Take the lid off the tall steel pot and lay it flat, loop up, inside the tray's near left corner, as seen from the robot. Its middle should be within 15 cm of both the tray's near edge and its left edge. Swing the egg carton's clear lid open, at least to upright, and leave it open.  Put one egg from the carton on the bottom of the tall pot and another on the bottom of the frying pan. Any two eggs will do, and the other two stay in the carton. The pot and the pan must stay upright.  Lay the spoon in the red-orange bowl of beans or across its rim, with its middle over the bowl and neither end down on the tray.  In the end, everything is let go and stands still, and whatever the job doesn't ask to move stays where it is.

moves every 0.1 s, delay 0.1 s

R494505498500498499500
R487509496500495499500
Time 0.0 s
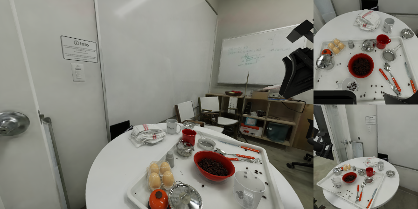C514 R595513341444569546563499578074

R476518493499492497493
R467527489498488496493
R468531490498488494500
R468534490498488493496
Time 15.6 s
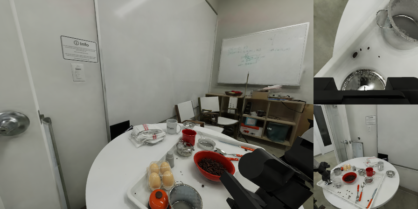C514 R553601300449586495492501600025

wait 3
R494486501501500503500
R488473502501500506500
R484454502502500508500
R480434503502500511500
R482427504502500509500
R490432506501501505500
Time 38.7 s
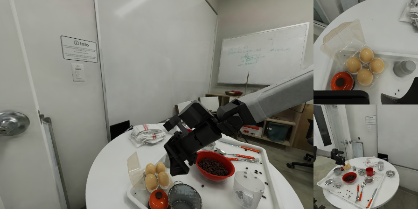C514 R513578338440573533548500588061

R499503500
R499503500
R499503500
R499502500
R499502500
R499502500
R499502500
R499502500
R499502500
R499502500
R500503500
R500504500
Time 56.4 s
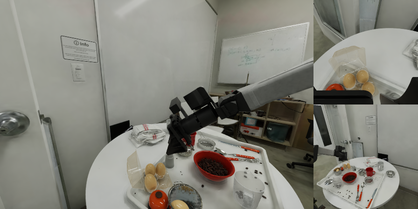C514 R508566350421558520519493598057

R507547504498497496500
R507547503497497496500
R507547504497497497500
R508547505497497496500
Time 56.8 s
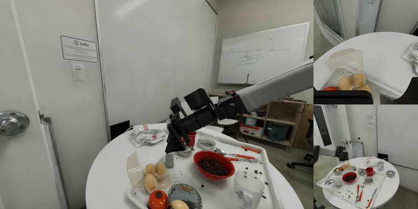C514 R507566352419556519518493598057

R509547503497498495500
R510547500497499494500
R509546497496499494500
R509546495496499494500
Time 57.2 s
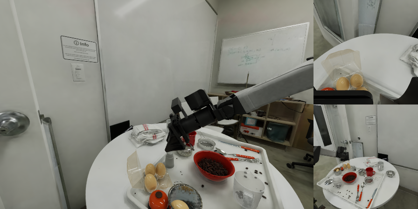C514 R507567354418554519517492598057

R509546495496499493500
R510547496496499493500
R510544496496499493500
R509533497497499494500
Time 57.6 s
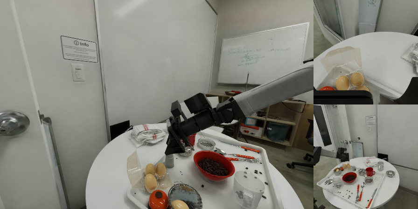C514 R508574353419557517516494599057

R505516499498500497500
hold
R499492502
R498492501
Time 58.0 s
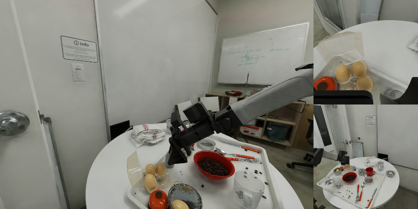C514 R510580352421560515515495599057

R498492501
R498493500
R498493500
R498493500
R498493501
R498493501
R498493500
R498493501
R498493501
R498493501
R498494501
R498493501
R498493501
R493498502
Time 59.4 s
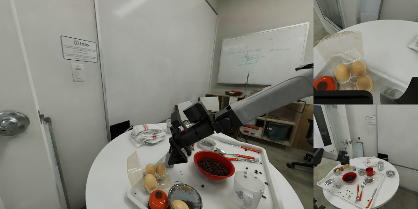C514 R510580352422560515515495599057

R489503503500501501500
R482514504500502500500
R482533503499503498500
R492552499496504494500
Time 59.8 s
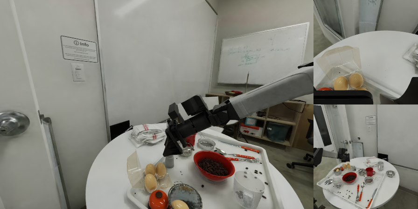C514 R503571356417553517516493598057

R504572495494504489500
R511570491494503487500
R508563492496503489500
R505551494497503492500
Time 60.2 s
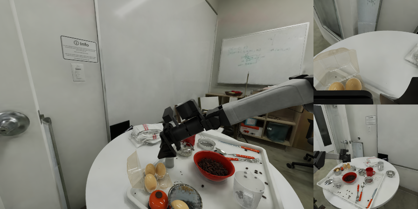C514 R501578357418555517517495598057

R501545495498502495500
R501545494498502495500
R503548493498502494500
R505549492498502493500
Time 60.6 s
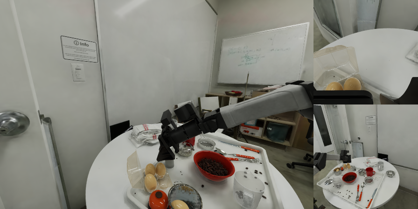C514 R499581358418555517517495598057

R507550491498502493500
R508549491498502493500
R507548491498502493500
R507547491498502494500
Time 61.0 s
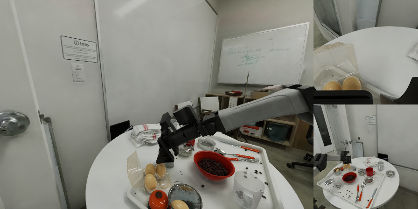C514 R499584358419556517517495598057

R506544492498502494500
R507542491498502494500
R507541491498502494500
R507540491498502494500
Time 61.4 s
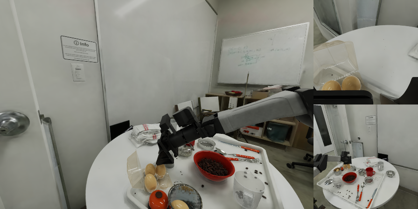C514 R499585358419556517517495598057

R507540491498502494500
R507540491498502494500
R507537491498502494500
R505527493499501496500
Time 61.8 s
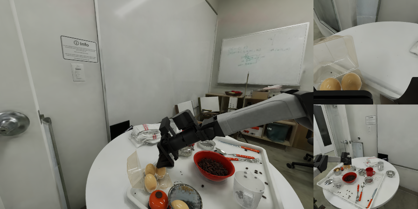C514 R500592356421559517518496598057

R502511497
R500498502
R499494503
R499494503
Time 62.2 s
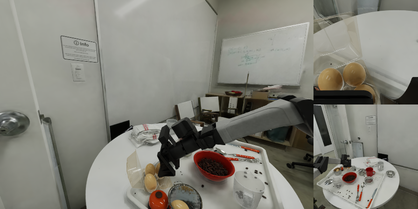C514 R501596354423561517519496598057

R499494503
R499494503
R499494503
R499494502
R499495502
R500495502
R499494502
R499494501
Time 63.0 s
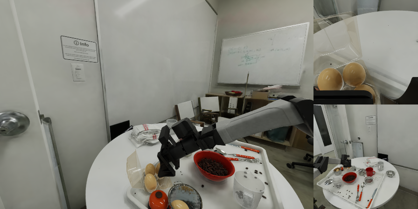C514 R501597355423561517519496598057

R499493500
R498493500
R498493500
R498493501
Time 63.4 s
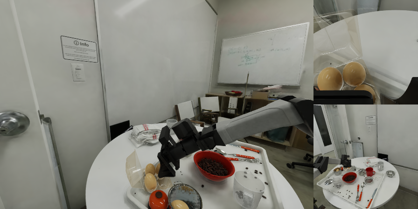C514 R501597354423561517519496598057

R499493501
R497491501
R496490501
R497493501
R498494501
R498494501
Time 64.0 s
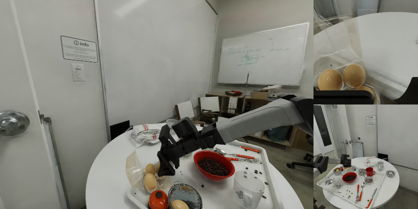C514 R501596355422560517519496598057

R498495501
R498495501
R498494502
R498495501
R498497501
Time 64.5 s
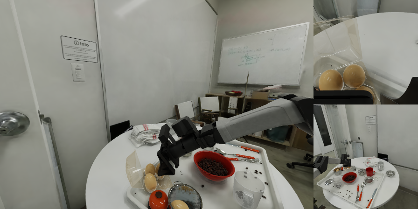C514 R500595355422560517519496598057

hold
R501502500
R501503500
R501503500
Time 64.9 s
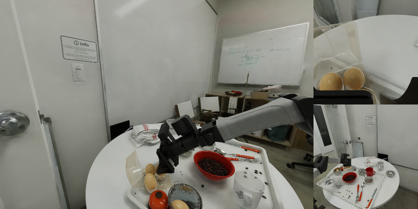C514 R500593355422560518519496598057

R501503500
R500503500
R500503499
R500503500
R501504500
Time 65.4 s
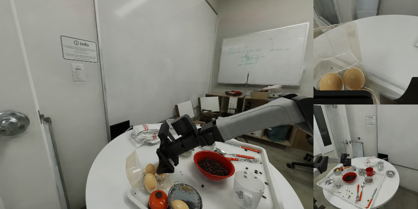C514 R500593355422560517519496598057

R501504500
R501504499
R501504499
R501504500
R501504500
R501504499
R501504499
R501504499
R502506500
R503507499
R503507499
R503507498
R503507498
R503507498
R502506499
R502505499
R502504499
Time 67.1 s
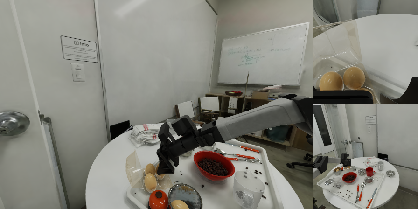C514 R500594355422560517519496598057

R501503499
hold
R497494502
R497495501
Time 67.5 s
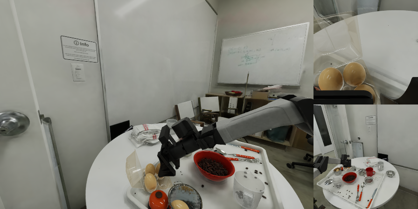C514 R501596354423561517519496598057

R498495501
R498495501
R498496501
R498496501
R498496501
R498496501
R498496501
R498496501
R498496501
R499497501
R499498500
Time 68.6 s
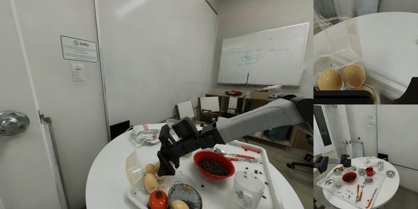C514 R501595355422560517519496598057

hold
hold
R501500500500500500495
R501500500500500500495
R501500500500500500490
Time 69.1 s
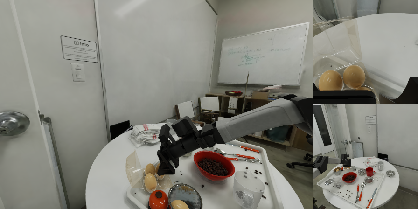C514 R501595355422560517519496598049

R501500500500500500490
R501500500500500500490
R501500499500500500490
R501501499500500500495
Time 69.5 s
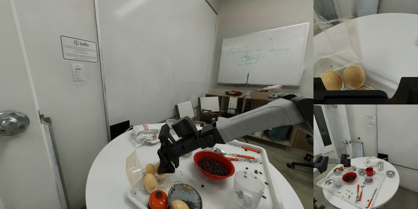C514 R501595355422560517519496598041

R501501500500500500490
R501501500500500500495
R501500499500500500495
R497480501501500503495
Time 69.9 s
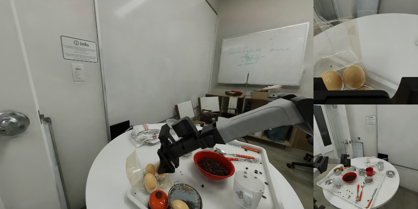C514 R500595355422560518519496598040

R492459503502500505505
R490438505503500507500
R488422505504500509500
R495416504504500507500
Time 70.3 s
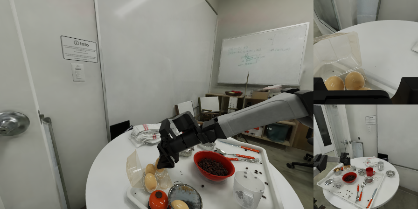C514 R499586356419556519519494598040

R502421501503500505500
R519446504499502499500
R533471507496503493500
R544502515493507488500
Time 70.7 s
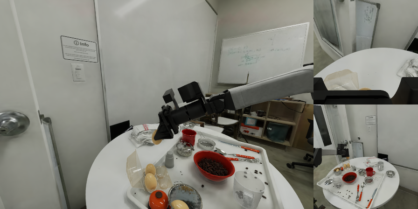C514 R498553357413545522520491598040

R549523524492510486500
R551532528491511486500
R538529519492509489500
R535521518493509491500
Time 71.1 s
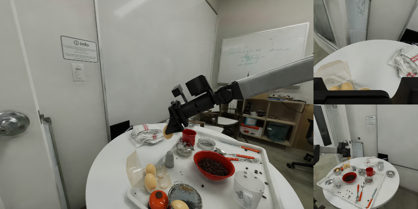C514 R509556364419553526527494596040

R534512518494509493500
R538508522494510493500
R530504517495508495500
R533506522495510495500
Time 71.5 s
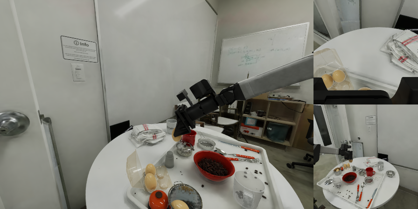C514 R519560369424559529533497594040

R537510523495510494500
R541513524494511492500
R533512518494509493500
R534511519494509493500
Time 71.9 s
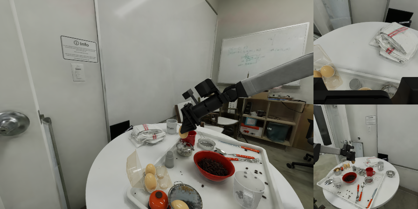C514 R528561377429562534541498591040

R537511518494510493500
R542512520493511493500
R534511516494509494500
R535513518494509493500
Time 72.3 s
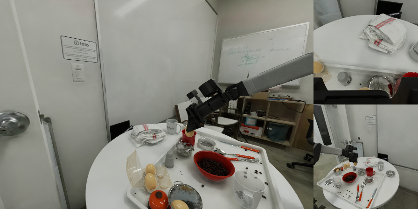C514 R538563384435566538550499587040

R537515517493509493500
R541517518492510492500
R534516513493509493500
R535520513493509492500
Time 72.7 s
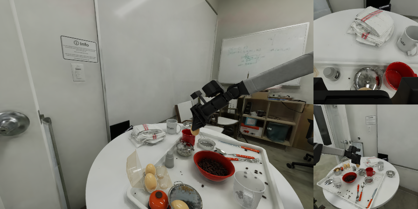C514 R546565390440569540555500583040

R536524512492509492500
R540530514491510491500
R534529510491508492500
R538530514491510491500
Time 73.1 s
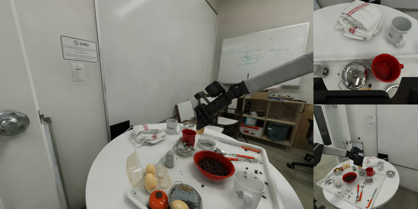C514 R554566396445572543561500579040

R539530516491510491500
R539531517491510492500
R531529514492509493500
R527530514493508493500
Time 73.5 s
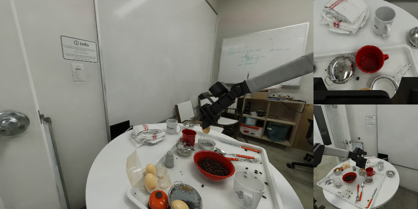C514 R566568403452576545569500573040

R523531510493507493500
R521534508492506494500
R520534506492506494500
R519533506492506494500
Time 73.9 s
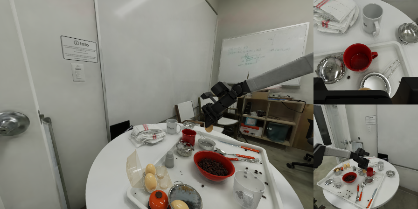C514 R570568406455577546572500570040

R516531504492505494500
R514530503493504495500
R513530502493504495500
R514531502493504495500
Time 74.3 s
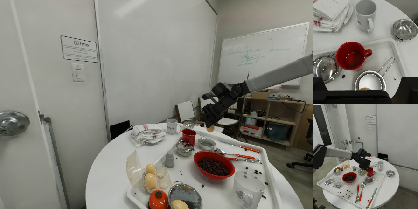C514 R573569408458578547574500568040

R515531503493505495500
R514531503493504495500
R512530501493504495500
R509529500494503496500
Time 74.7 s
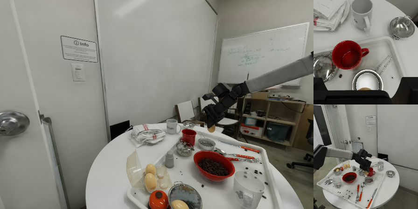C514 R575570409459578547575500566040

R508528498494503496500
R507528497494502496500
R507528497494502496500
R507528497494502496500
R507526497494502496500
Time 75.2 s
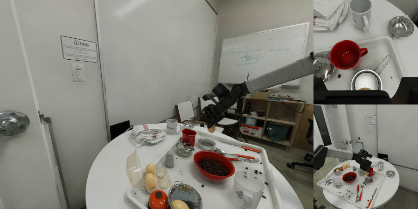C514 R575571410460579546575500566040

R507520497495502497500
R505510498497501498500
hold
R498495503
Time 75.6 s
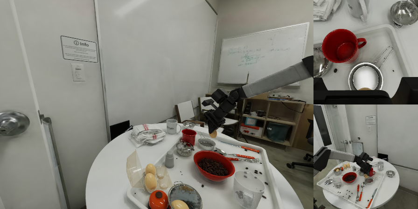C514 R578578408464583542576500565040

R496496503
R497498501
hold
hold
